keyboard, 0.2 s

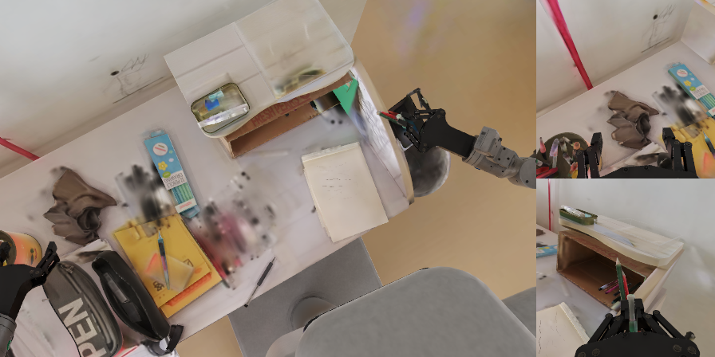R 263 905 293, -91 0 43, 41 -26 87, 7. L -410 838 39, -2 59 81, 100 1 1, 72. Camera 1058, 0 98 19, 100 0 0

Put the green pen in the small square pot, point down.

R> f5 s1 x7
